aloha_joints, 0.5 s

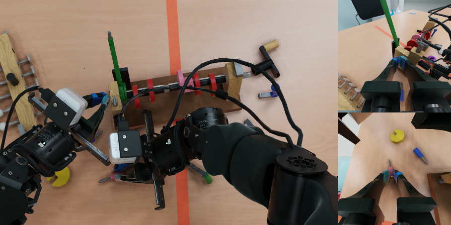R joints 37 -8 -82 14 5 42 24, 218 96 14, -14 74 -66, 99 9 -11, 9. L joints -10 -31 36 55 -17 -25 -25, 325 115 85, 69 -64 -34, -68 -74 0, 0. Camera 40 25 918, 30 -2 -95, -6 -100 0
[-0.166, -0.543, 0.629, 0.958, -0.294, -0.433, -0.437, 0.00, 0.652, -0.138, -1.423, 0.248, 0.083, 0.736, 0.414, 0.10]

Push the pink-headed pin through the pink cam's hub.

[-0.166, -0.543, 0.629, 0.958, -0.294, -0.433, -0.437, 0.00, 0.449, 0.139, -1.242, 0.792, 0.263, 0.536, 0.025, 0.00]
